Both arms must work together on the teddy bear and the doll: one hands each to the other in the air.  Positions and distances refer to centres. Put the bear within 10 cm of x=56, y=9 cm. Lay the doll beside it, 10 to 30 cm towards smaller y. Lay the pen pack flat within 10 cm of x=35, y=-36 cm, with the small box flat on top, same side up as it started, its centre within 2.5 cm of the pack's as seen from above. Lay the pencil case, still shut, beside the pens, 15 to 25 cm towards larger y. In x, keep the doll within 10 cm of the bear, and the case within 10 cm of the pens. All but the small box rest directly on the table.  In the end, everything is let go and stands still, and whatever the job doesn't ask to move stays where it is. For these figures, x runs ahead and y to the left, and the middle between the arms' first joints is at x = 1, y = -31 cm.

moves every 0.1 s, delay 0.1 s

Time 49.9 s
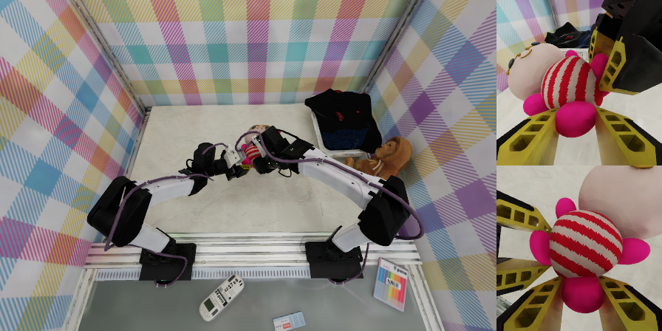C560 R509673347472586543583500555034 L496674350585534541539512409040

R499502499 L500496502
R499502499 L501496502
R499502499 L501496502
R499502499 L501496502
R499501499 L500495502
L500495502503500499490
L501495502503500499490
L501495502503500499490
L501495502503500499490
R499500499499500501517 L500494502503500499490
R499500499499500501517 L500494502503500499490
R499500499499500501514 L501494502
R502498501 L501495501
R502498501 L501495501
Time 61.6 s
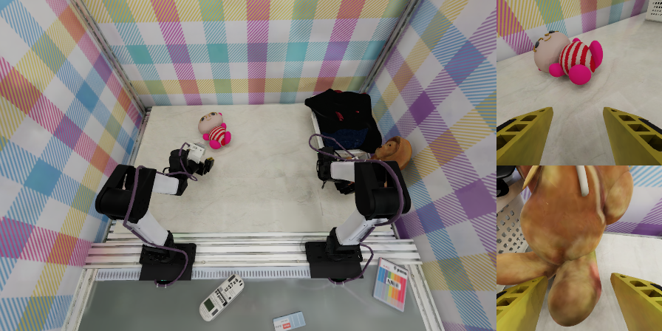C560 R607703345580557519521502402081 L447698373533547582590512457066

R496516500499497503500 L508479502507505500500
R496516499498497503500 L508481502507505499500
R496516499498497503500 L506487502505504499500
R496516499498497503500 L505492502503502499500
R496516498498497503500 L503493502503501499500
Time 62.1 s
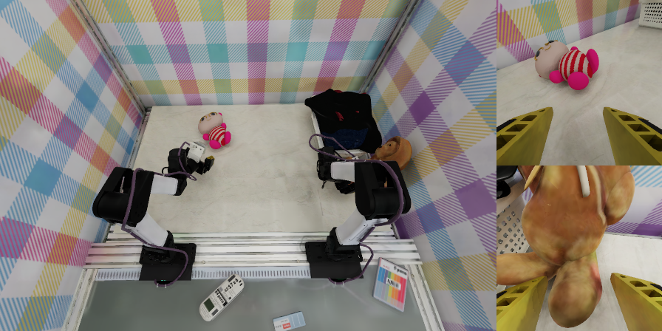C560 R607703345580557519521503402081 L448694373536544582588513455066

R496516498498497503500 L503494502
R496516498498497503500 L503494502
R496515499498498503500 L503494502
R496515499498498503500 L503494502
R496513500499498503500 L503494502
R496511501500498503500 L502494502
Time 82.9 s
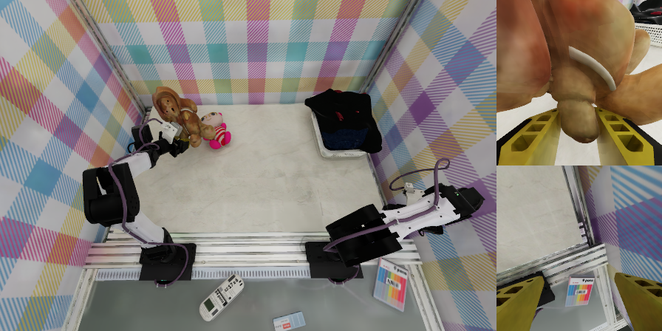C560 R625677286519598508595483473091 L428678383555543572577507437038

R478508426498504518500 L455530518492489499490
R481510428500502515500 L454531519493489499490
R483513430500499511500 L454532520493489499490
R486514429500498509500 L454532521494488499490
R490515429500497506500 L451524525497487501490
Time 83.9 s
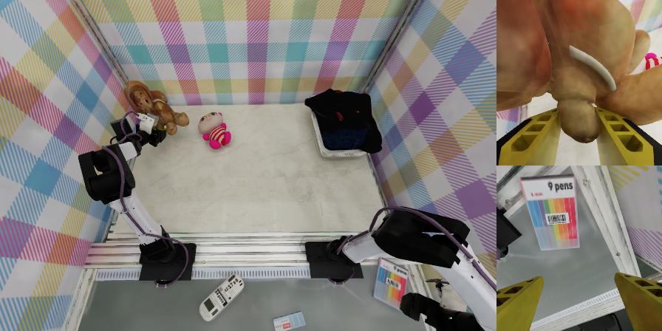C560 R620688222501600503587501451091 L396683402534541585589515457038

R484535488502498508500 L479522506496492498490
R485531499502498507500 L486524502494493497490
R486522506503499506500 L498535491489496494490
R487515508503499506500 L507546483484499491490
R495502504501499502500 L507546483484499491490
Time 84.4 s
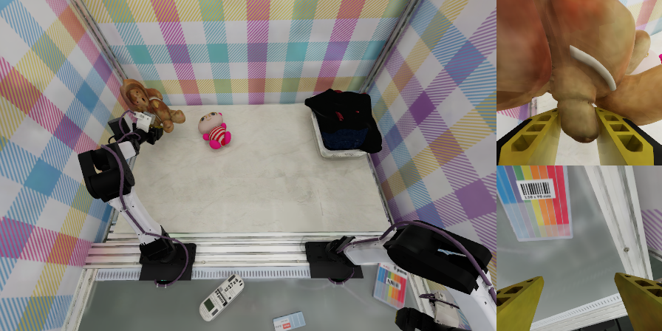C560 R620696215499600501588502452091 L392683404531540586590517460038

R501493502500499499500 L506545484485499491490
R500494503 L505542485486499492490
R499494504 L505540487487499492490
R497497506 L505539487487499492490
R495498507 L505539487488499493490
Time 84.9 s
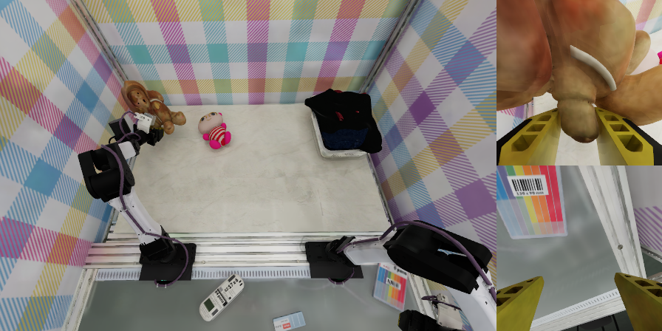C560 R621695214500600499588499453091 L393685403531542585590514460038

R495498507 L504538487488499493490
R495498507 L504538488488499493490
R496498507 L504538488488498493490
R495498507 L504538488488498493490
R495498507 L504538488488499493490
R495498507 L504538488488499493490
R496498507 L504537488488499493490
R496498507 L504537488489498493490
R495498507 L504537488489498493490
R495498507 L504537488489499493490
R495498507 L504535489489499493490
R495498507 L504534489489499493490
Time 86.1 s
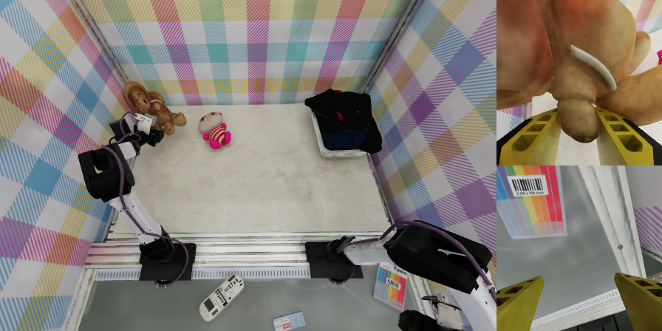C560 R621695214500600499588499453091 L393686403532543585590513459037

R495498506 L504535489489499493490
R495498507 L504535489489499493490
R495498507 L504535489489499493490
R495498507 L504535489489499493490
R495498506 L504534489489499493490
R495498506 L503532490490499494490
R495499506 L503522491493499495490
R495499507 L501512494496499497490
R495499507 L501509496497499498490
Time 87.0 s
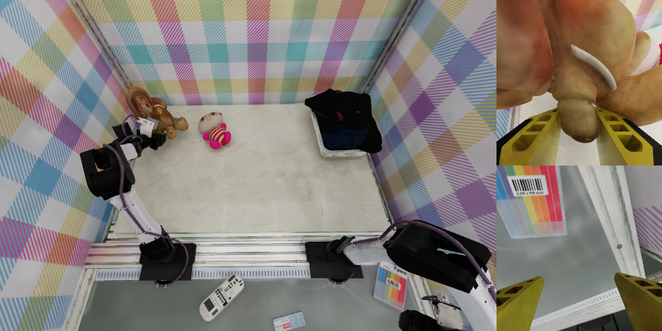C560 R621695214501600499588499453091 L394692401533547582591507459037

R495499507 L500508496497499498490
R495500507 L500507496497499498490
R495500507 L501508496497499498490
R495500506 L501508496497499498490
R495501506 L500508496497499498490
R495501506 L500508496497499498490
R495501506 L500508496497499498490
R495501506 L500508496497499498490
R495501506 L500508496497499498490
R496501505 L500508496497499499490
R497501505 L500507497
R498502504 L500505498
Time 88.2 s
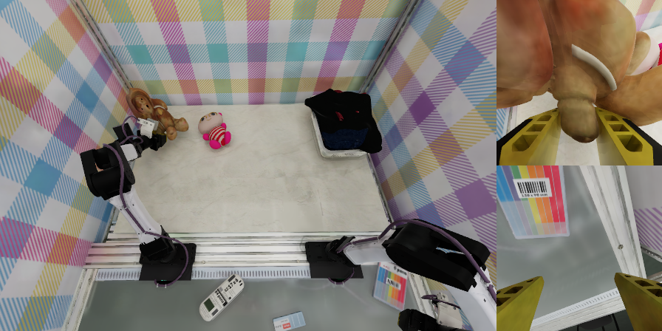C560 R620694214500600499588500453091 L394693400533548581591505459037

R498502503 L499503499
R498502502 L499503499
R498502502 L499503499
R492511511500501500500 L500510500500500499490
R486520519 L500517501
R488518517 L500515501
R497517506498502499500 L501515503503500499490
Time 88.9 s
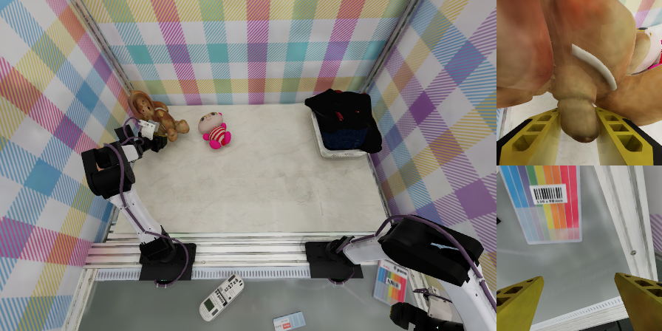C560 R616697220498600502588503453091 L394697399534550580591502460037

R503518498497502497500 L500511505506500500490
R504523498497502498500 L500511507507500500490
R504523498498502498500 L501513507507501500490
R506517495497502498500 L501505507507501501490
R506518495498502498500 L501501507507501501490
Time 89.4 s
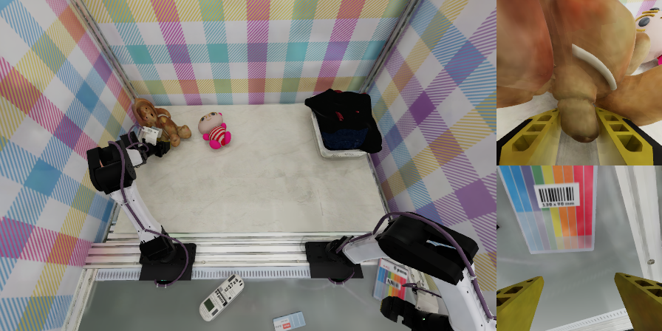C560 R614703222498600502588502453091 L395706399534549580592500461037

R505520496 L501499506506501501490
R504521497 L501502505505502501490
R504519498 L502501504504502501490
R504518498 L502502503504501501490
R503519499 L501504503503501501490
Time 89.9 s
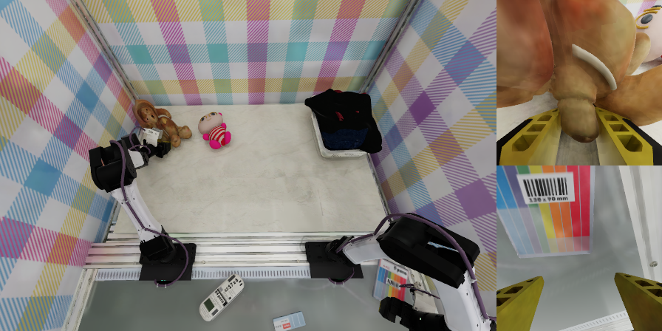C560 R615706221500600500588500453091 L395708400534546582592502460037

R503520499 L501506502
R502521500 L501507502
R503519499 L501507501
R503516500 L501507501
R502513500 L501506500
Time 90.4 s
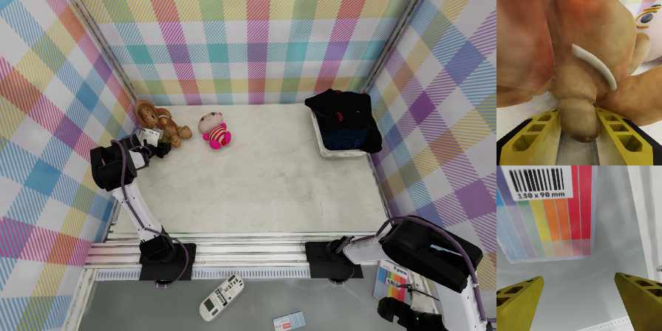C560 R615709221500600500588500453091 L395708401535544583592503460037

R502512500 L501506500
R502512501 L501506500
R502512501 L501506500
R502512501 L501506500
R501512501 L501505500
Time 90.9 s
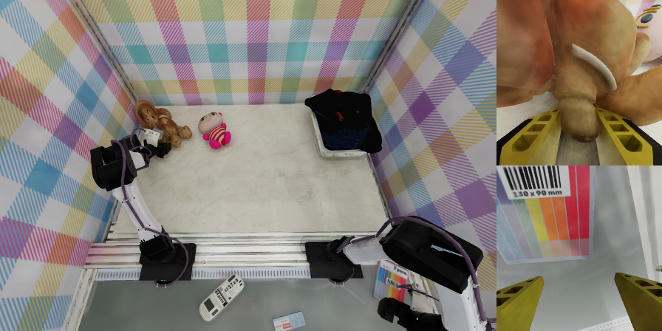C560 R615709220500600499588499453091 L395708401535544583591503460037

R501512501 L501505499
R501510501 L501505499
R502507500 L501505499
R502507501 L501505499
R501507501 L501505499
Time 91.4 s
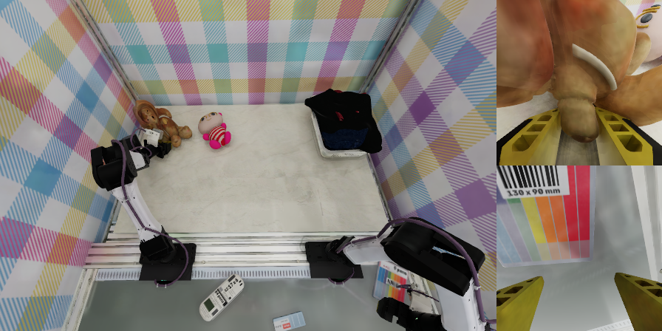C560 R615710220500600500588500452091 L395709401535543583591504460037

R501507501 L501505499
R501507501 L500504499
R501507501 L500504498
R501507501 L499504498
R501506501 L499504498
R501504501 L500504498
L500504499
L500504499
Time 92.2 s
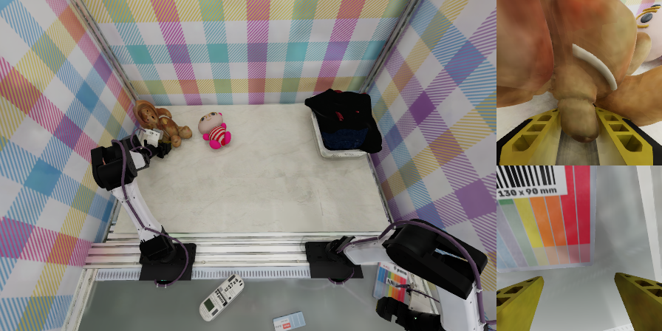C560 R615712221499600500587501451091 L395709401535543583591504460037

L500504499
L500504499
L499504498498499500514
L499504498498499500513
L499504498498499500512
L500503499
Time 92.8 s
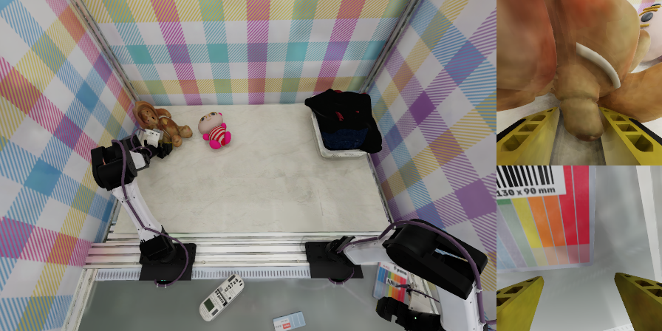C560 R615712221500600500587500451091 L395709401535544583591503459049

L500502499
L499502499
R501498499499500499500 L497500495
R502495498 L495497491
R504495504498504498500 L493493483
R507494510498508498500 L488485477
R510495522498504498500 L483478465
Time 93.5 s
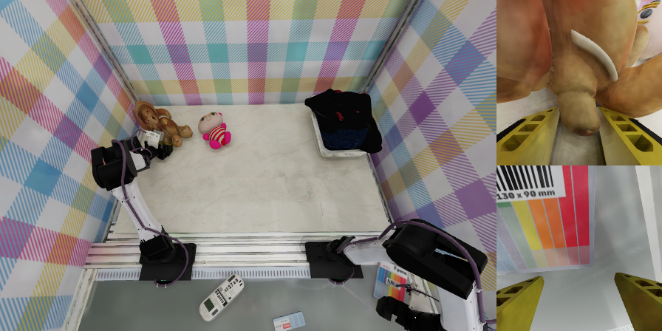C560 R616712221500600500586500450092 L395710399535544582591503460049

R512495532498499498500 L480471459
R511496536499487498500 L499465460497504497539
R509496536499477498500 L521462465494509493539
R506496536499472498500 L547467475490512490520
R504496540500469499500 L562477480487513488500
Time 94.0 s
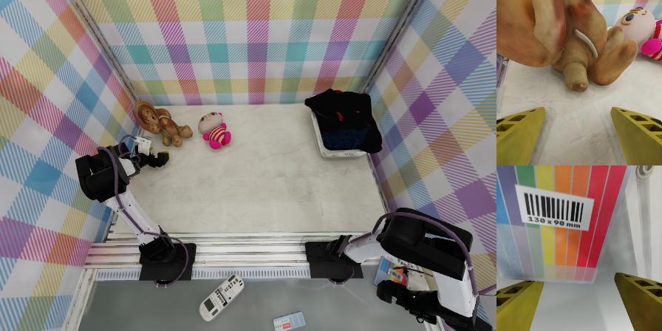C560 R620712235500600499593500462092 L391704385536549579592497460087

R502496544500475499500 L573487479484513488500
R500496546501482499500 L574491476482512488500
R499496547501488499500 L568489471481509489500
R498497547501492499500 L562487469482507491500
R498497548501491499500 L558487465482506494500
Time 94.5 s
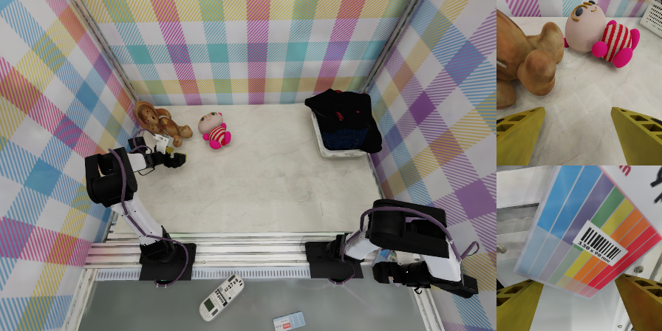C560 R622712253501600498600499494092 L418703378555557561582477448087

R498497548501489499500 L556488463482505495500
R504495548502485499500 L552489460482504497500
R509493548502481498500 L550490457482503498500
R507493548501477498500 L548490454483503500500
R505493548501475498500 L546490453483503501500
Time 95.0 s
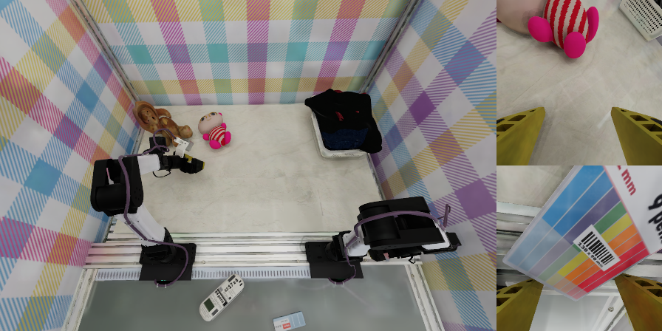C560 R623712274502600499598498520092 L442701365563565542575462445087

R505493549501473498500 L543490451484502502500
R505492549501473498500 L540490449484502503500
R503492549501474498500 L537491446485501504500
R501492550501475497500 L534491446485501505500
R497492549502478497500 L531492444486501506500
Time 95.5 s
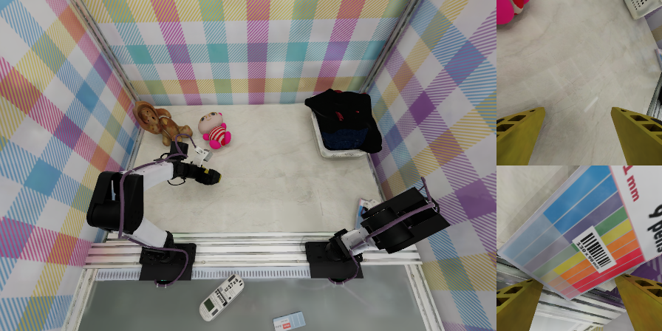C560 R621712294501600500583499556092 L461699346565573523571454446087

R494492549502480497500 L529492443486500507500
R490492548502485497500 L526493441487500507500
R487492548503489498500 L523493441487499508500
R482492544503494498500 L518493440488499509500
R478492542503498498500 L516493440489499510500
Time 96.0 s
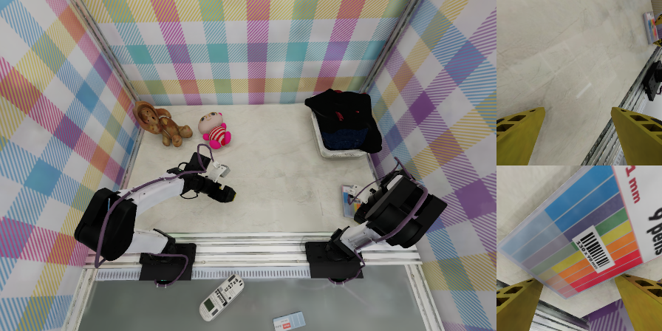C560 R613712312500600500564500577092 L476698324560579507569452446087

R471494536502501498500 L512493439490498511500
R466496531502503499500 L510493439490498512500
R464495528502504499500 L506493439492497513500
R463495526502505499500 L503493440493497513500
R462493526503505499500 L500491442495496513500
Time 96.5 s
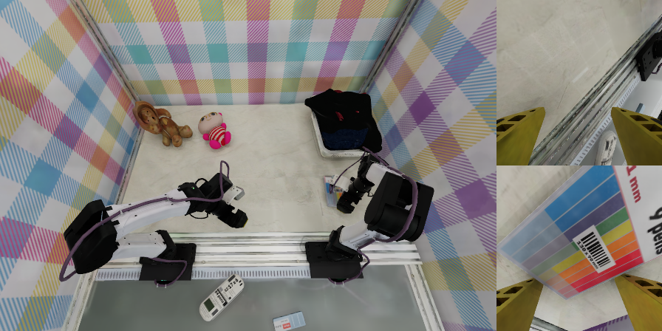C560 R597712324500600500558500581092 L485696297550586492570454445087

R462491527504505499500 L498488445496496513500
R461491526504505499500 L497485447498496513500
R459491525504505499500 L498481448500496512500
R457493521503505500500 L495479449502496512500
R456493520503505500500 L491481449504496513500
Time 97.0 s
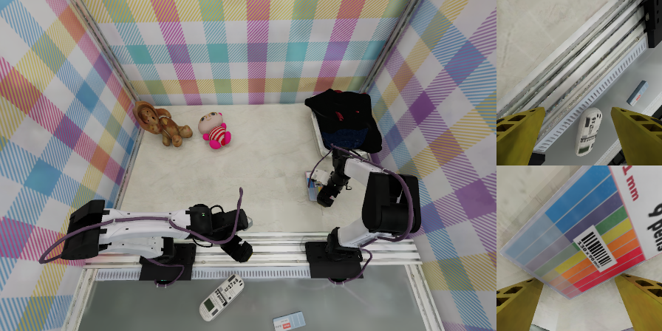C560 R578712330500600500556500583092 L487694270535592483572462441087

R456492519503506500500 L485483451506496514500
R456492518503506500500 L481483453507496514500
R456492517502506500500 L475480457510497514500
R455493515502506500500 L472478460512498513500
R455492514501506499500 L467475468516500511500
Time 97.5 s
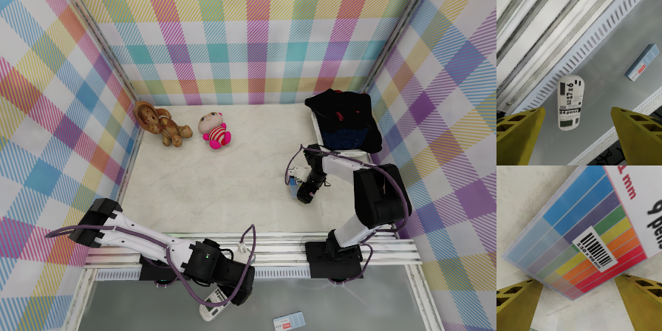C560 R558712334500600500556500583092 L484689244519597485570476433087

R456492512500506499500 L463473478519501510500
R457492512500507499500 L465484495522501506500
R459493511499507498500 L468496509524502503500
R459493511499508498500 L478511520521500501500
R459493512499508498500 L487518522516499499500
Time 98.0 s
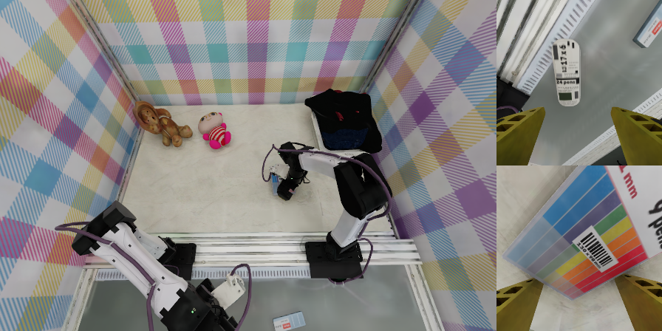C560 R539712337500600499557501582092 L473685230511599500565493424087

R461493515500508498500 L493518522512498499500
R462493517501508499500 L498514516508498497500
R471493515501508499500 L501504509505498496500
R480493512500507498500 L501499508504499497500
R492482507501505499500 L499492507503499498500
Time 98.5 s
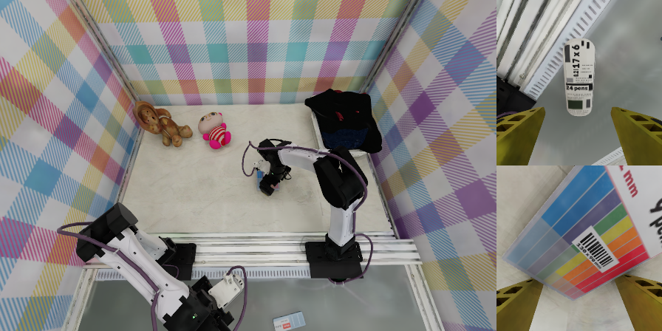C560 R523712342500600499562501578092 L471692234509599509565500424087

R498471505503504500500 L496489507501498500500
R504457500503502500500 L496489507
R507443499504501501500 L496489507
R507434499505501502500 L495489507
R509435498505501502500 L495489507
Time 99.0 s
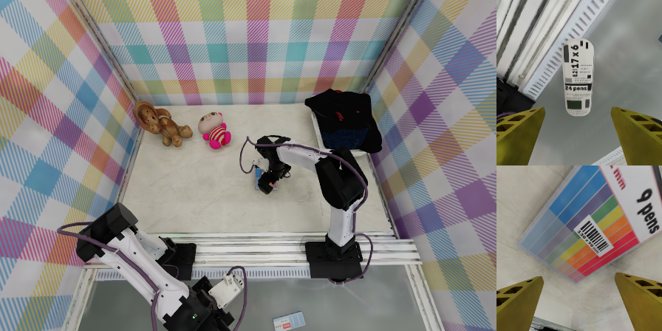C560 R523705341501600497565501576092 L471692234510599508565500424087

R510448497 L496489506
R510459496 L497489506
R507479498501500499500 L497489505
R505493502 L497489505
R503494504 L497489505
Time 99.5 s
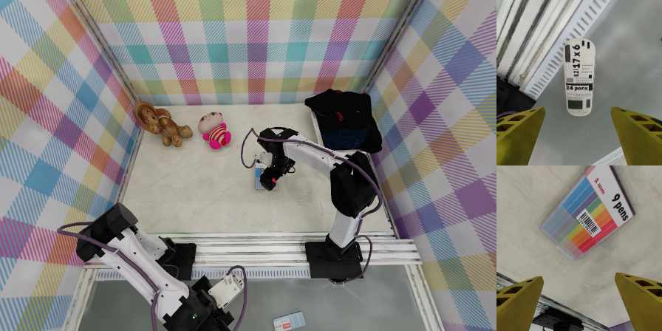C560 R524694339501600498565501576092 L471692234509599509566501424087

R503494504 L496489505
R502494505 L496489505
R502493505 L497491505
R502493505 L498492505
R502493505 L498493504
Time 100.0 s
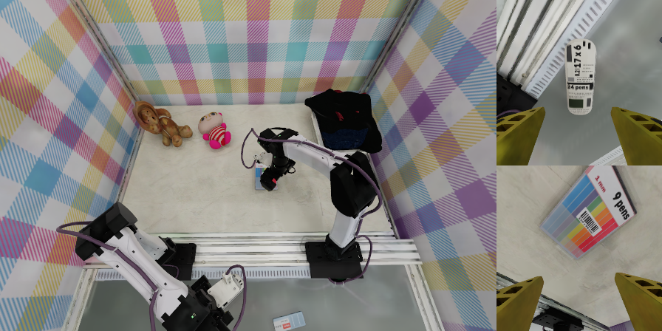C560 R525694339501600497565501576092 L470691234509599509566501425087

R502493505 L498493504
R502493505 L498493504
R502493505 L498493504
R502493505 L498493504
R502493505 L498493504
R501494505 L499494503
R502494504 L500496502
R502494505 L500499502
